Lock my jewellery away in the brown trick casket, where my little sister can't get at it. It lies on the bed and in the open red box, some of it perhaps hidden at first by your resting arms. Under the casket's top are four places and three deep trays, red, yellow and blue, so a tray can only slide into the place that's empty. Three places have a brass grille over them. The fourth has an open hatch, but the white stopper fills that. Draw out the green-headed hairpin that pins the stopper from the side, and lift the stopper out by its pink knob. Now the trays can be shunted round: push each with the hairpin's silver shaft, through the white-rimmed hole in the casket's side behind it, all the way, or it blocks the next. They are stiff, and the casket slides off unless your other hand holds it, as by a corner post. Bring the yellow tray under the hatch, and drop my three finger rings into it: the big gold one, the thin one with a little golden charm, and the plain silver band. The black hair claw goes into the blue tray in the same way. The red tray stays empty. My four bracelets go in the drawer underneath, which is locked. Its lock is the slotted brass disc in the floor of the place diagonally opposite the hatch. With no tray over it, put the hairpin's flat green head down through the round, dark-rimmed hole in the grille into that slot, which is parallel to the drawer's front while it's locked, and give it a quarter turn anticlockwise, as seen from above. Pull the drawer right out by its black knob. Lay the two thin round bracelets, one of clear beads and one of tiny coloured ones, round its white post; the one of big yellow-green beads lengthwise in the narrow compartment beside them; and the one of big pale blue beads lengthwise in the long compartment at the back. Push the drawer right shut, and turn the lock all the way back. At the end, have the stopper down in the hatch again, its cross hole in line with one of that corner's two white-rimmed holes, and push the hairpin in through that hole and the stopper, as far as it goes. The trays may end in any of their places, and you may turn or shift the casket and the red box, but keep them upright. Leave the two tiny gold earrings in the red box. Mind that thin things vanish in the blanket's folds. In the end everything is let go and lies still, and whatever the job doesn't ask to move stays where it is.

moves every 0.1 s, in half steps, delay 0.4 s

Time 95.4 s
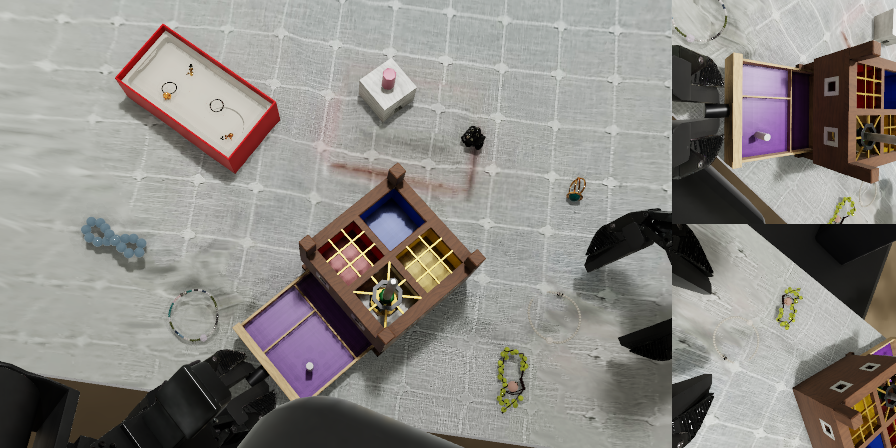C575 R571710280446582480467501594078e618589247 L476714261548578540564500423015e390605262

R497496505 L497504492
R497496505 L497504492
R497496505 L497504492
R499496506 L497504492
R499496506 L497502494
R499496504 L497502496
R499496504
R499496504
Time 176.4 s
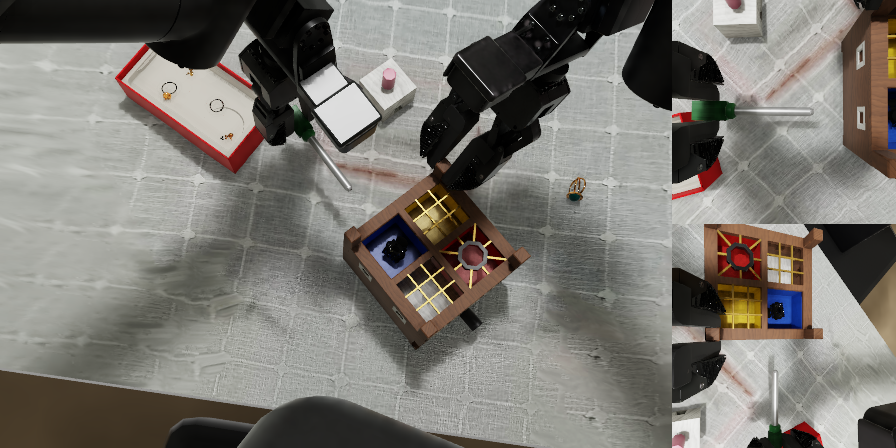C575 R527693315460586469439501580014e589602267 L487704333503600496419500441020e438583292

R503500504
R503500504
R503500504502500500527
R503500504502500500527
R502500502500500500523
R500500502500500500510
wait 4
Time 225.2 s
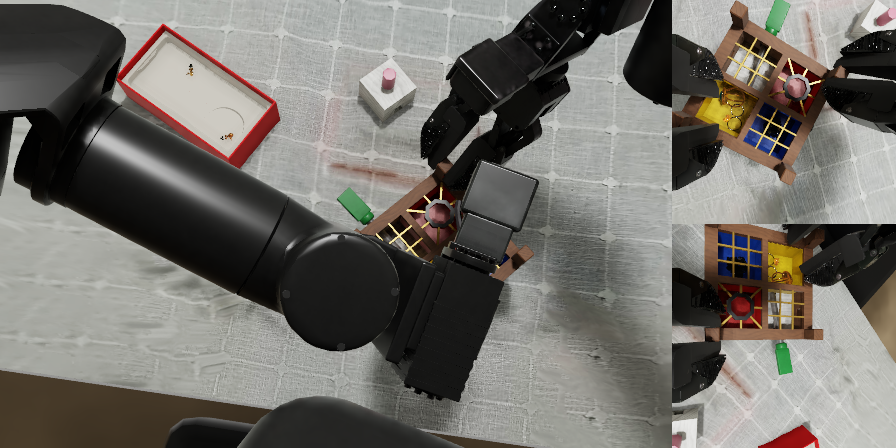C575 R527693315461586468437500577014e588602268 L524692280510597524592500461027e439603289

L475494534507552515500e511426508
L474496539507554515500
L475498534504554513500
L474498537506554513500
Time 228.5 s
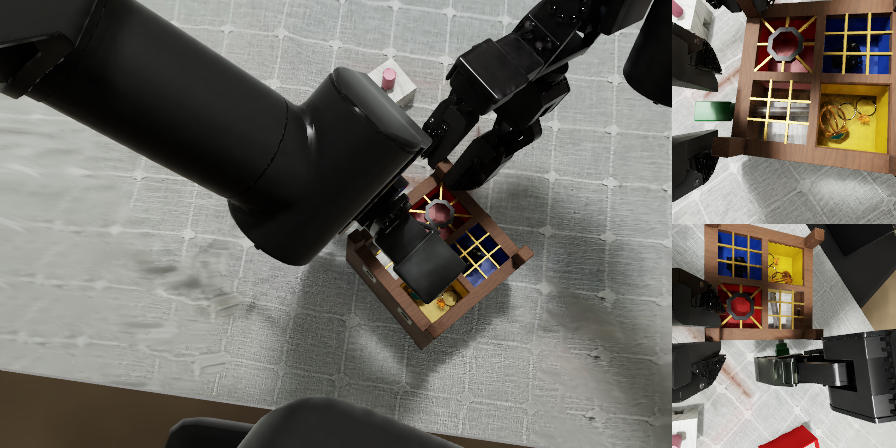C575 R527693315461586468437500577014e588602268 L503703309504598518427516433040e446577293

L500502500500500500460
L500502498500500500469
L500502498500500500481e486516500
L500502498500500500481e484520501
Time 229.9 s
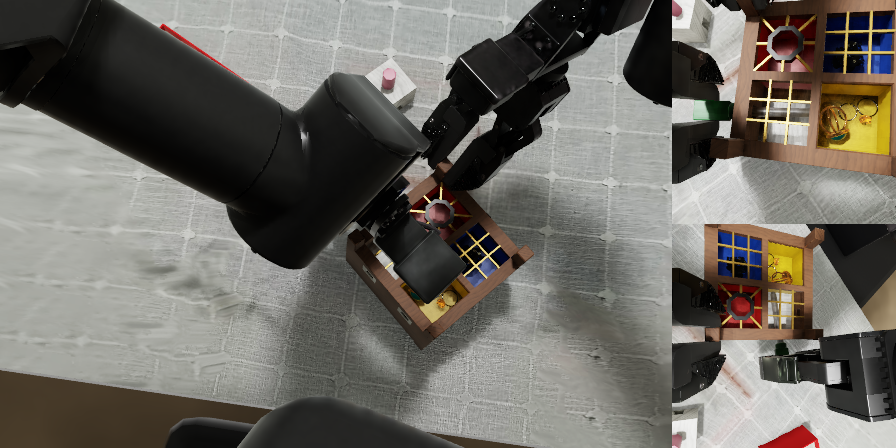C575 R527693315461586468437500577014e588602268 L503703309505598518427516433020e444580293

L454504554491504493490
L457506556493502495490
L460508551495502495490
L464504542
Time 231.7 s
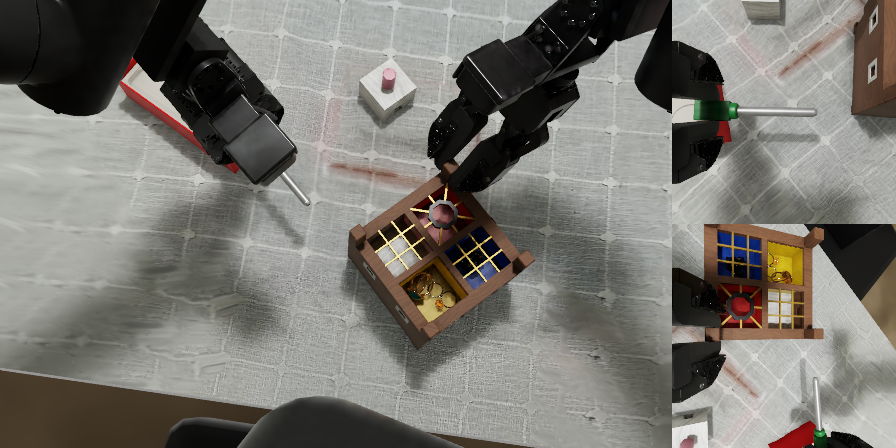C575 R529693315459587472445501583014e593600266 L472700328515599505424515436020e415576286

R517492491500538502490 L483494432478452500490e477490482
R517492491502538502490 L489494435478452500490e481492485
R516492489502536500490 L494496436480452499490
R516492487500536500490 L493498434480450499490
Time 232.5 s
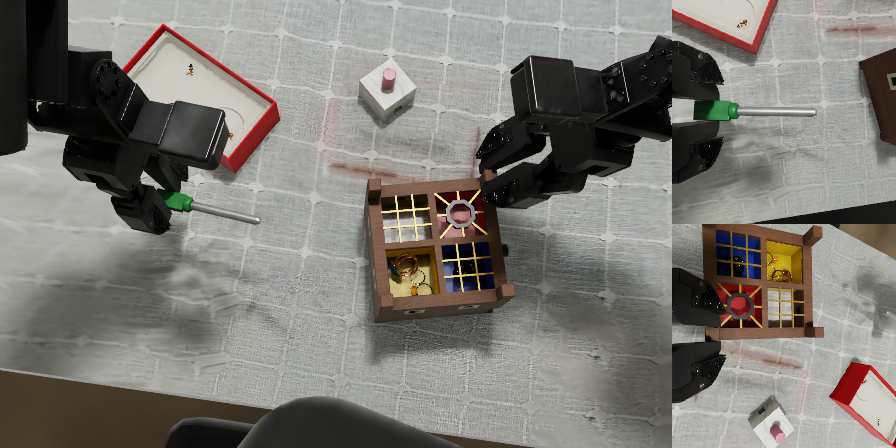C575 R539693312451587498497501600014e613595252 L453696305517598487479491403020e398572274

R505494481502536502490 L495498432478450500490
R505494481502536500490 L497498432477452498490
R503494481500538500490e515498477 L501500433478452500490
R501492482500538502490 L507502430478450500490
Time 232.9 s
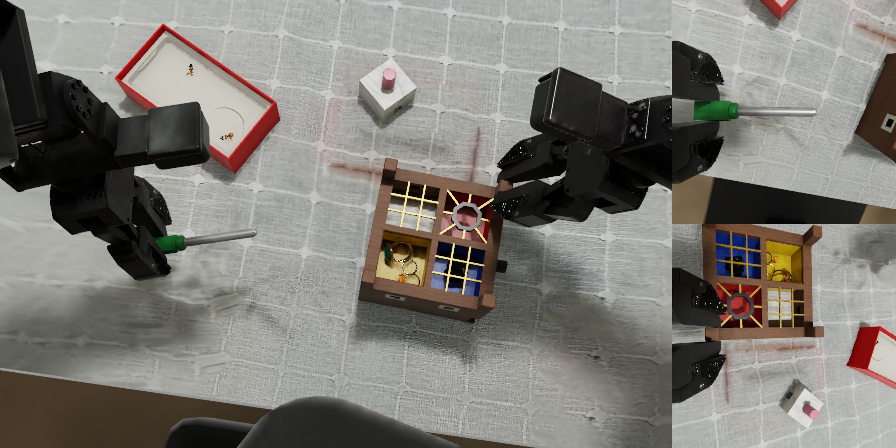C575 R543693309452587513526500596014e619594244 L451696292523595480514476404020e392575269

R501494482502536500490 L533508430478452500490
R499494480502536500490 L553514428478454500490
R498498490502522502490 L585520448486470498490
R498500500502506502490 L604528465492486499490
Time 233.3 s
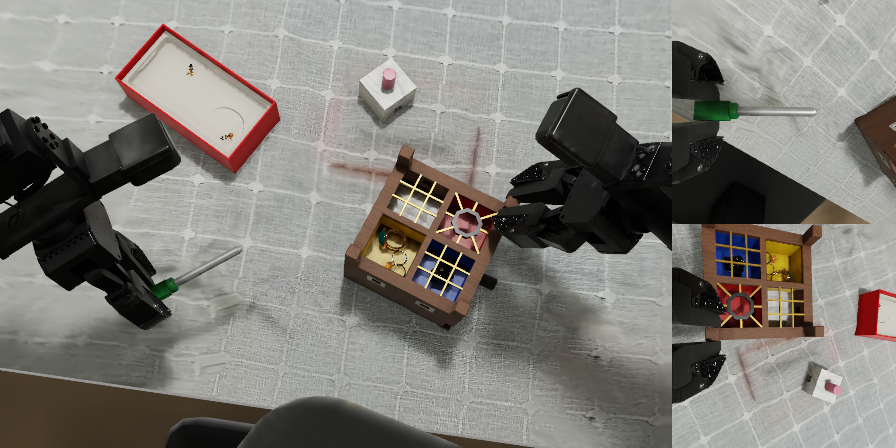C575 R544693305458587525552501585014e622595239 L451696278532592475546462420020e386579263

R499500504 L618528477
R499500504 L616530479
R499500504 L589518510
R499500504 L560506533
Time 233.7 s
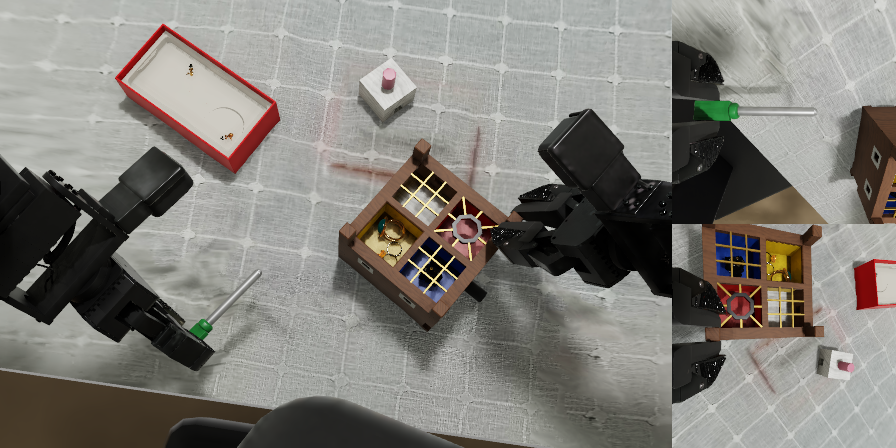C575 R545693301463587533568501573014e624597235 L464700268539589475566454440020e387583264

R499500504 L528502534
L510500509
L499500496
hold
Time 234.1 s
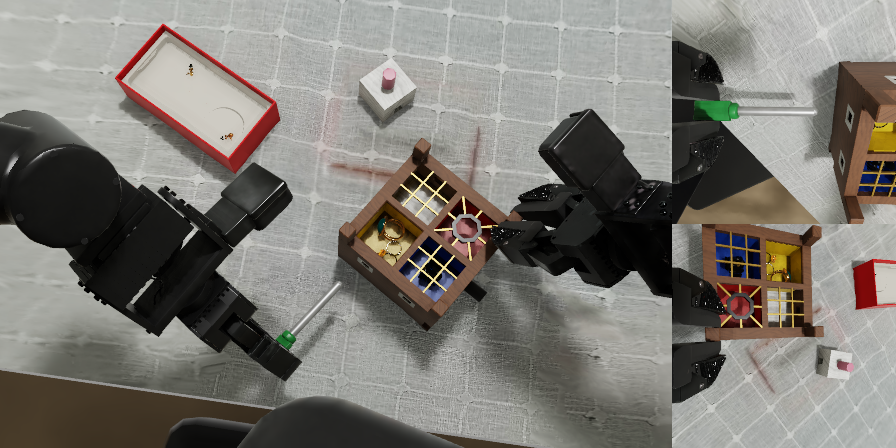C575 R545693302463587534568500573014e624597235 L484704267539588473566453441020e401587277

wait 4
L509500494502498498490
L519502491502494498490
L519502495
L517500505
L517500515
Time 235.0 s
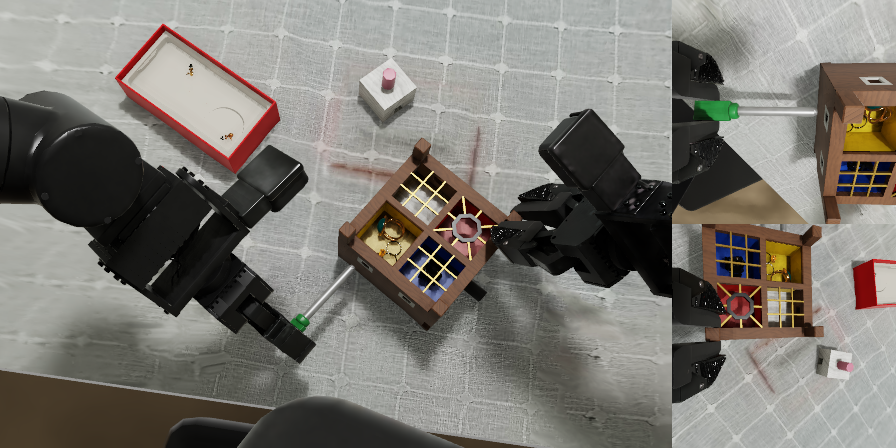C575 R545693302463587534568500573014e624597235 L486704270539588474566453441020e404588280

L515500520
L510500511
L505500503
hold
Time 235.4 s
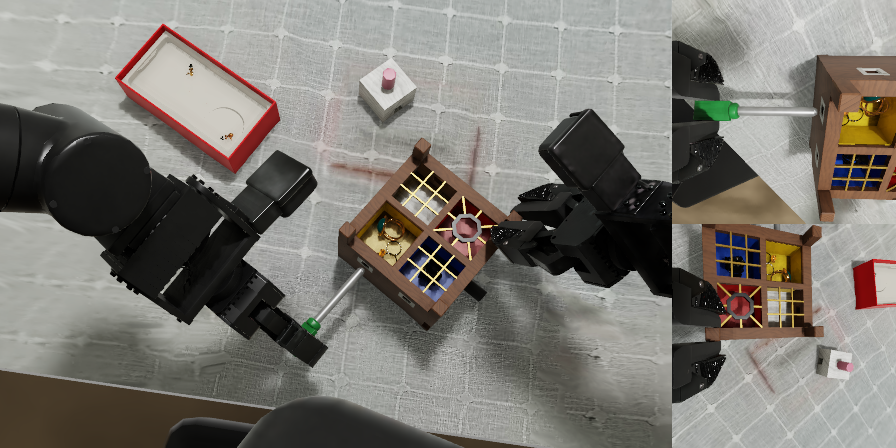C575 R545693302463587534568500573014e624597235 L490704270540588475567453442020e405589280

hold
hold
hold
hold
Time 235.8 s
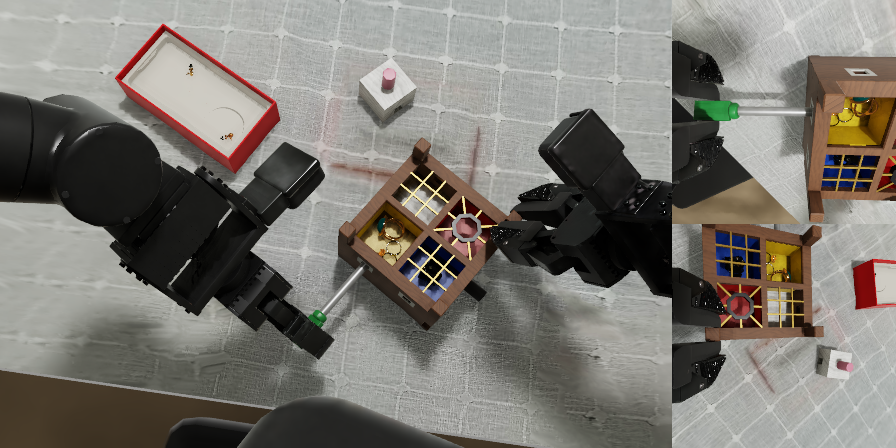C575 R545693302463587534568500573014e624597235 L491704271540588475567453442020e407589282

hold
L515500518
L530500536
L538500544
L543498550
L538496544
L533496539
L530496536
L530496534
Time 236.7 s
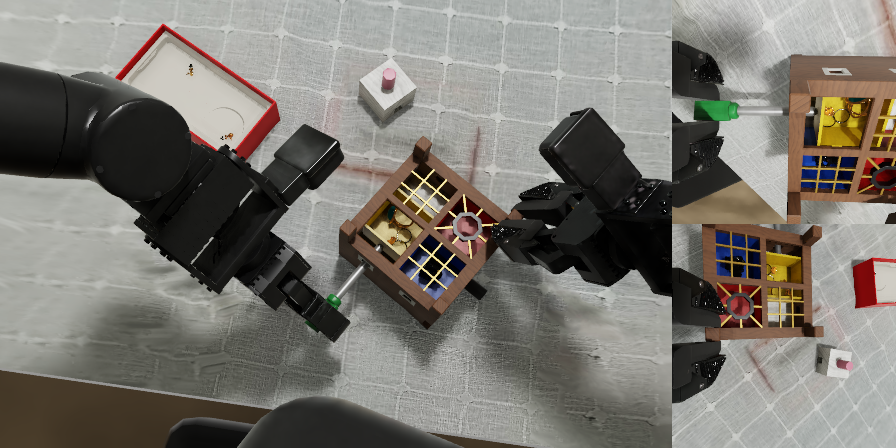C575 R545693302463587534568500573014e624597235 L496705277540588474567453443020e413589285

L520496523
L512496512
L508496509
L508496509
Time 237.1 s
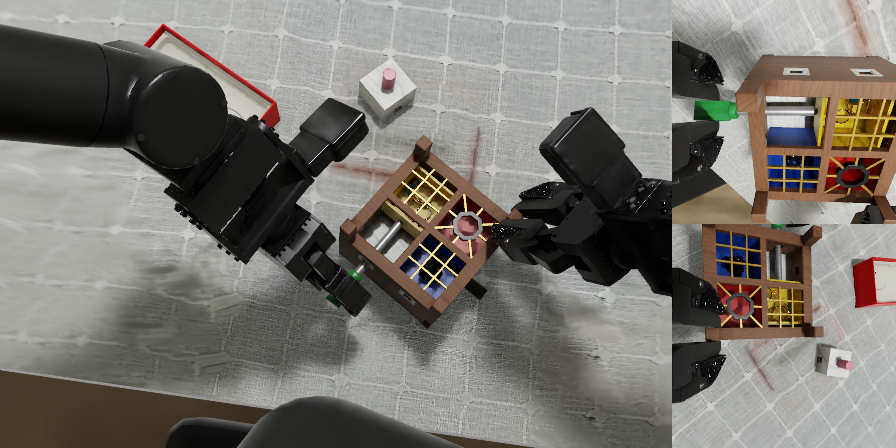C575 R545693302463587534568500573014e624597235 L501705283540588474567453442020e419589287

L508496509
L508496509
L508496509
L508496509
L483496481
L458496452
L438498429
L435500424
L435500428
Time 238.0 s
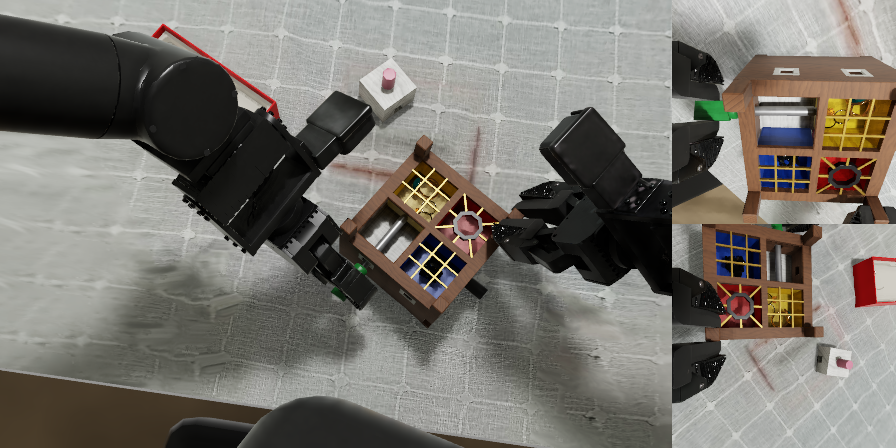C575 R545693302464587534568500573014e624597235 L502705284540588475567453442020e420589287

L433500428
L459500458
L484500486
L498500502
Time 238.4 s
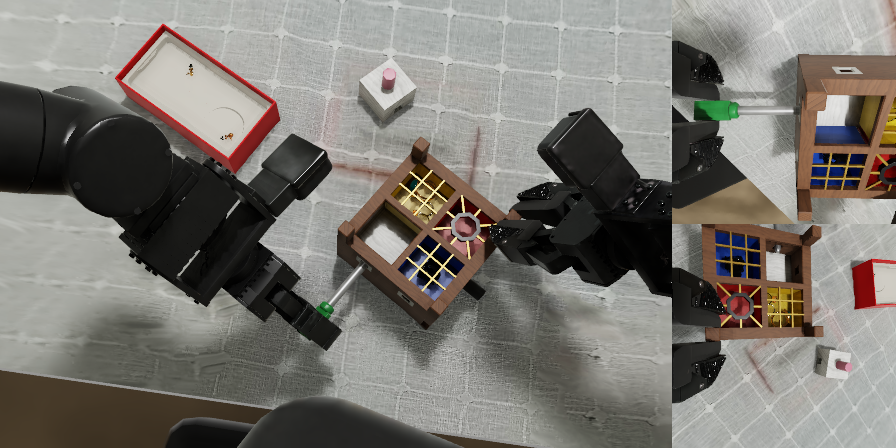C575 R544693302463587534568500573014e624597235 L491704272541588476567453442020e408589282

hold
hold
hold
R500500500500500500527
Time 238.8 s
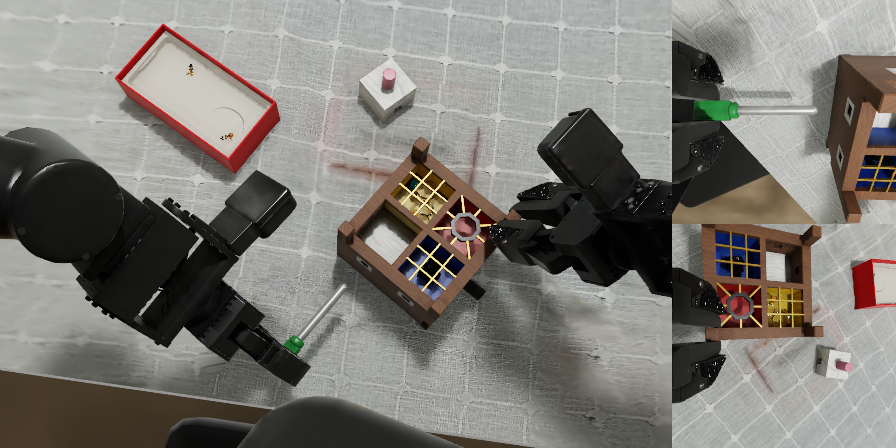C575 R544693302463587534568500573014e624597235 L485704264541588475567453443020e400589277

R500500500500500500527
R500500500500500500523
R502500500500500500510
hold
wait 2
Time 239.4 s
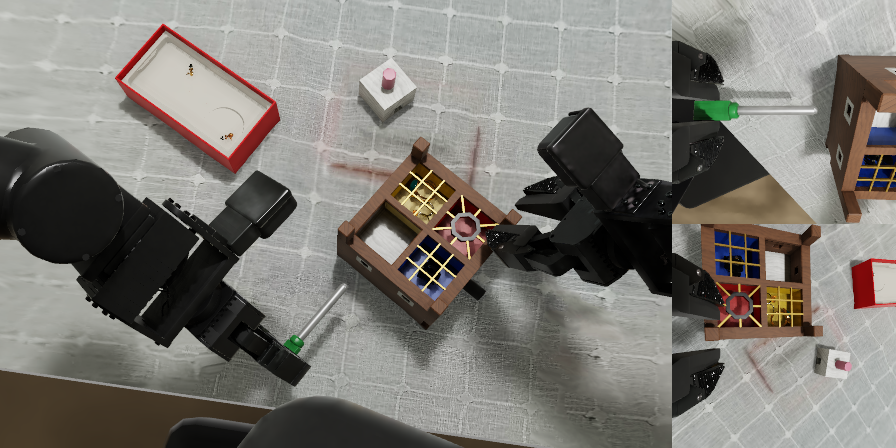C575 R544693302463586534568500573034e624597235 L485704264541588475567453442020e400589277

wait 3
R510464488
R523430478
R499432518504504501500
R468456554507508503500
R445482584507510503500
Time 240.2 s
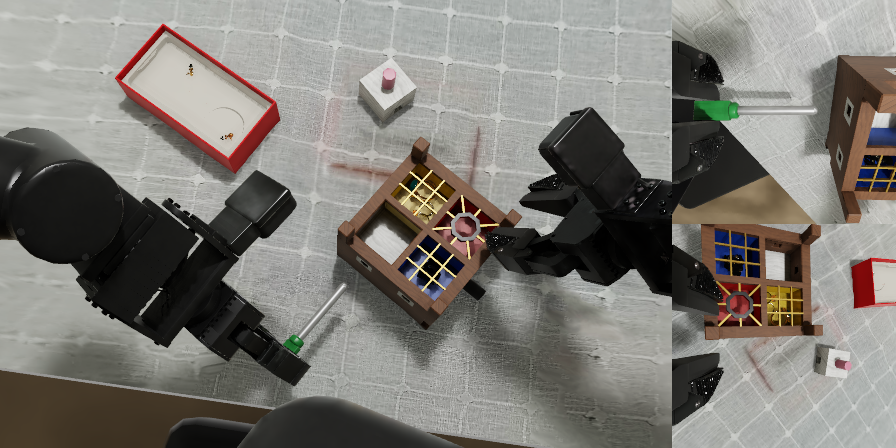C575 R545692301463587534568500573039e624596235 L485704264541588475567453442020e400588277

R440494603504510501500
R433496610505510503500
R437496612505510503500
R437504610505510503500
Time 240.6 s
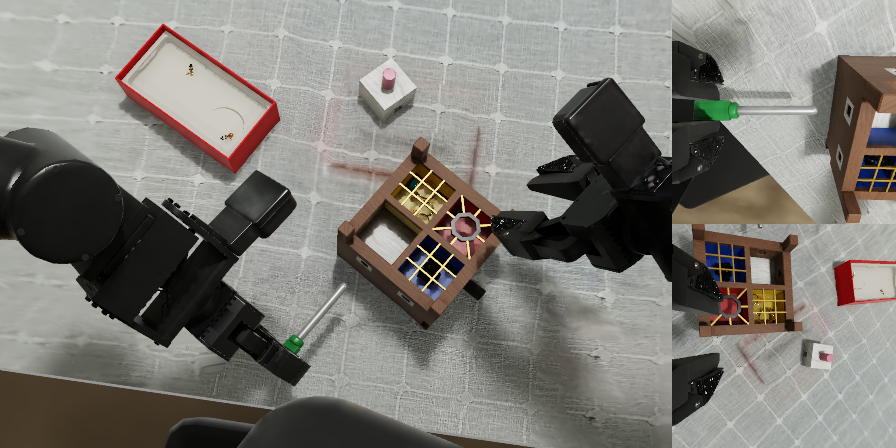C575 R543682306463586537571500570039e623593237 L485704264541588475567453442020e400588277

R437510608504512501500
R451550585504512501500e424524553
R464590565503510504500e431540536
R492576526498506498500
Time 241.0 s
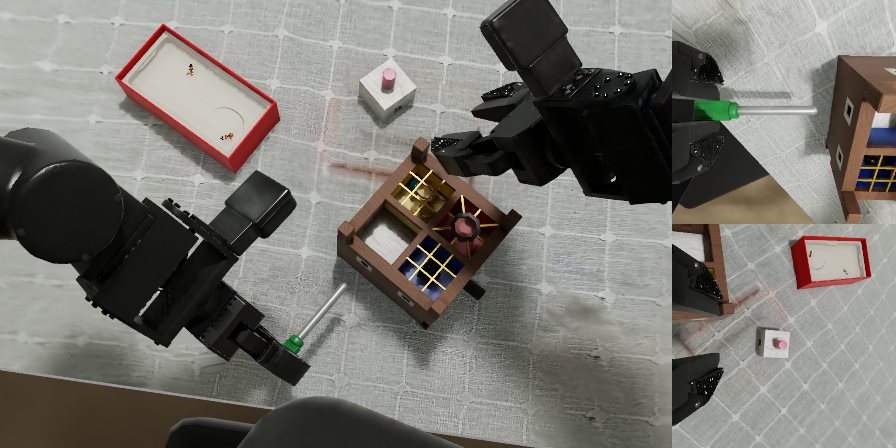C575 R529682327464584541575500566039e610597253 L485704264541588475567453442020e400588277

R505532503
R505500503
hold
hold
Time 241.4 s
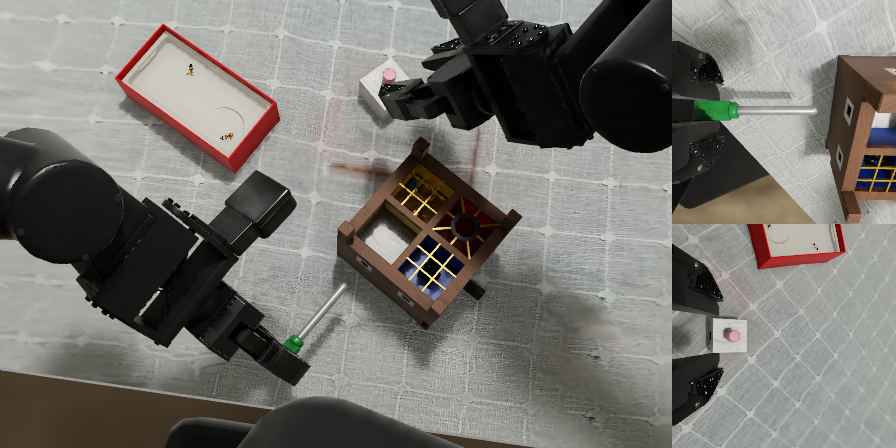C575 R519692343465582546579500561039e597602263 L485704264541588475567453442020e400588277

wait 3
R490518516
R480538528
R478550526
R485552521
R489542518
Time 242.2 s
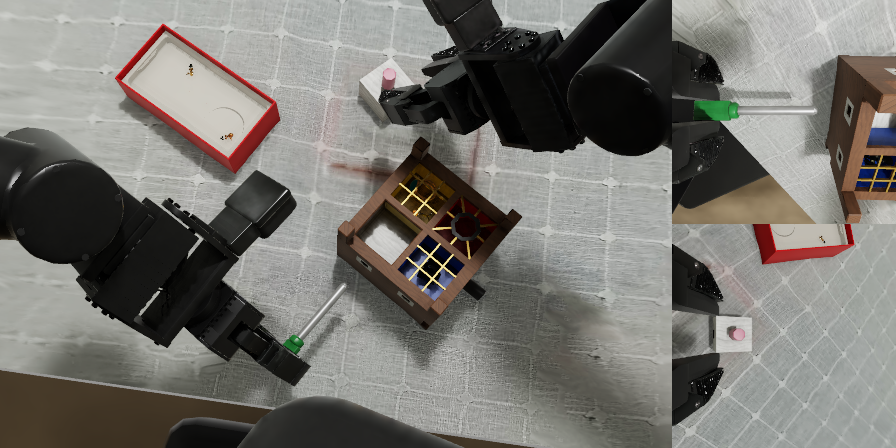C575 R519694344466582546580500560039e594604264 L485704264541588475567453442020e400588277

R490536514
R497522507
R500512500
R500504498
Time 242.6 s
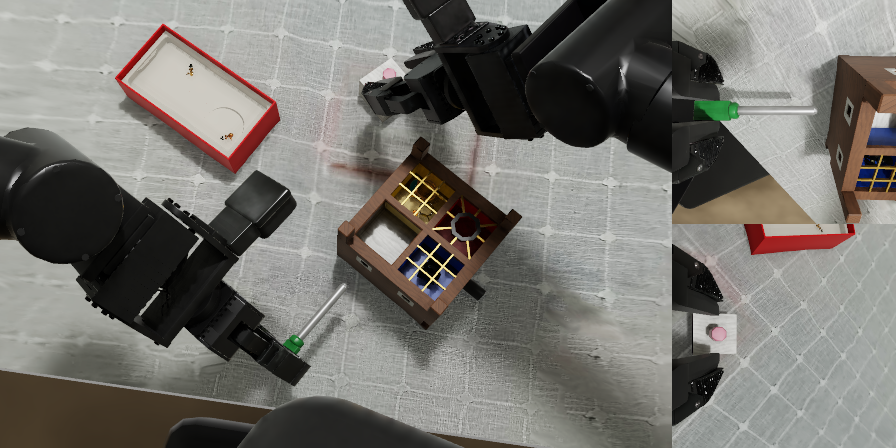C575 R514702349466582546580500561039e586607267 L485704264541588475567453442020e400588277

R497504496
R497504496
R497504496
R497504496
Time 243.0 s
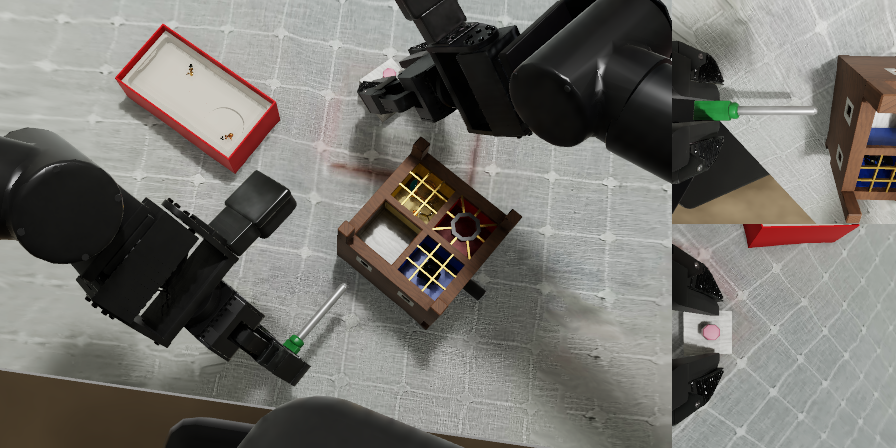C575 R514705351466582546580499560039e582609268 L485704264541588475567453442020e400588277

R500504498
hold
hold
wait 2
R500500498500500502492
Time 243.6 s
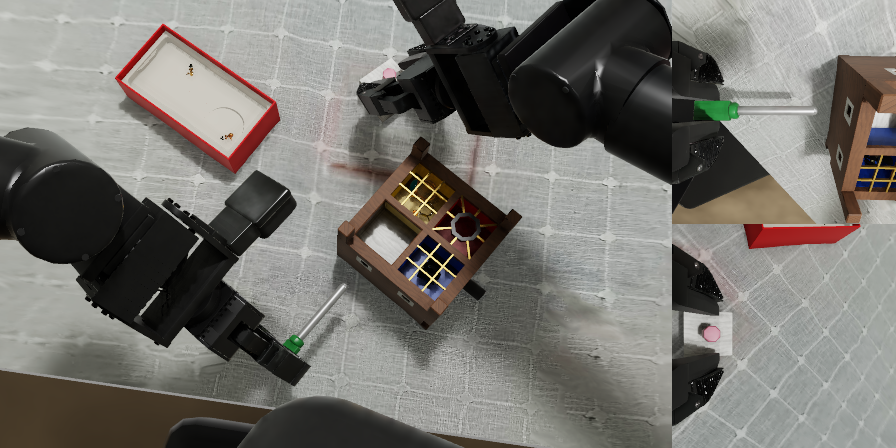C575 R514706351466582546580500560039e582609268 L485704264541588475567453442020e400588277

R500500500500500502492
R500500500500500500484
R500498500500500500484
R500498500500500500484
R502500500502500500485
R502500500502500500487
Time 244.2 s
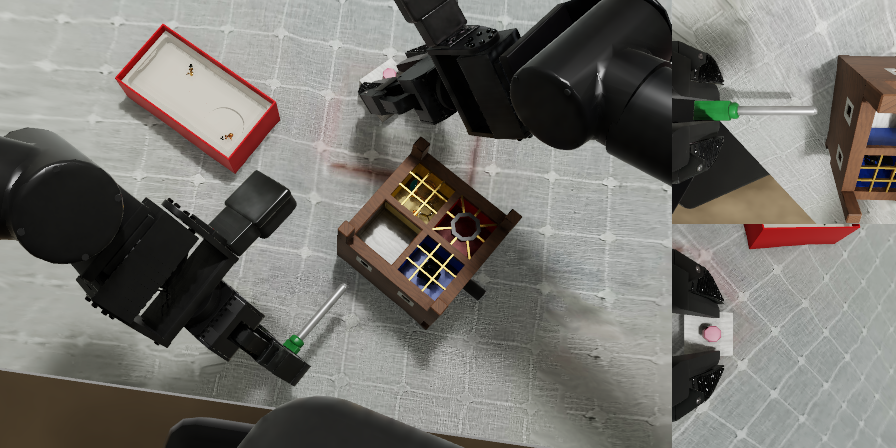C575 R514706351465582546580500560033e583609267 L485704264541588475567453442020e400588277

R502500500500500500489
R500500500500500498494
R500500500500500498494
R502500500500500500494
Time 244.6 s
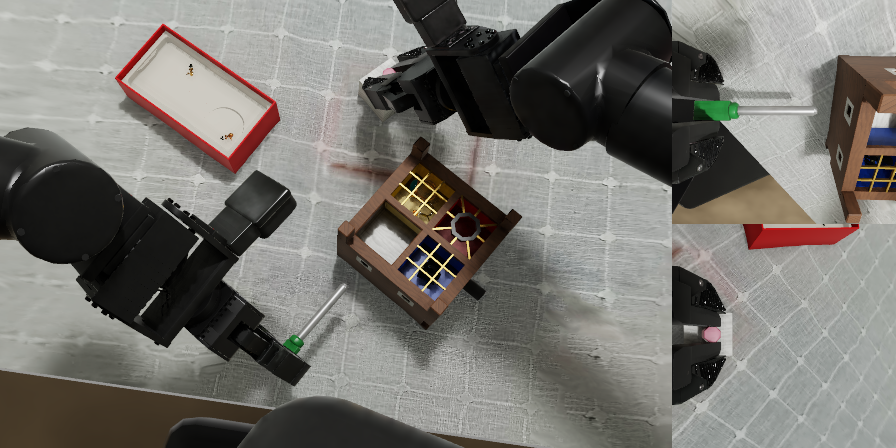C575 R513706351465582546580500561016e583609267 L485704264541588475567453442020e400588277

hold
hold
hold
hold
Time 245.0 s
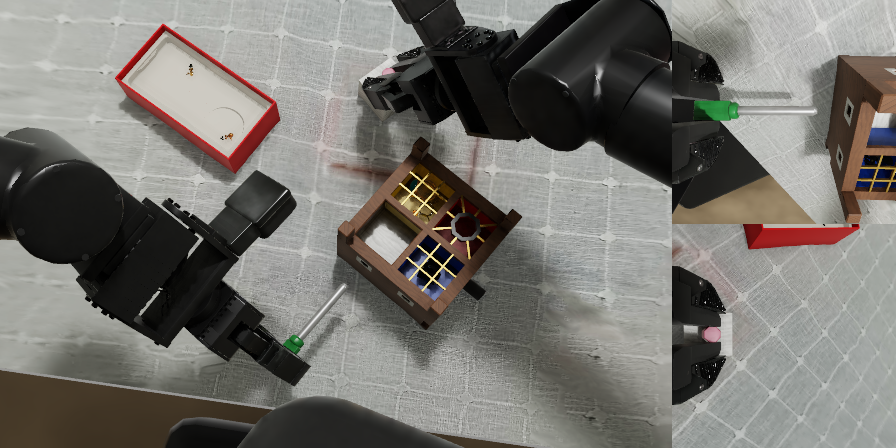C575 R513706351465582546580499561016e583609267 L485704264541588475567453442020e400588277

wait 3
R499462496500498500490
R499422492500494500490
R495388485502474498490
R491380469504454497490
R495386458503446495490
R498392454503446495490
